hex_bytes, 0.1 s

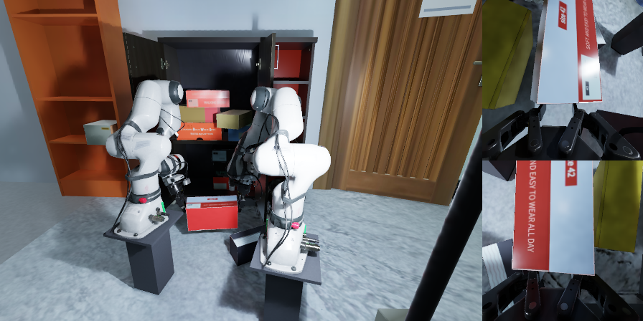R -10 718 1180, -21 98 -3, -11 1 99, 57. L -326 717 1152, 43 86 -28, 10 -35 -93, 57. Camera 921, 0 33 94, 100 -1 0

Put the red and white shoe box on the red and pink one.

83483A7477CF8087FA5FB83F80A75382A7FE8185E0
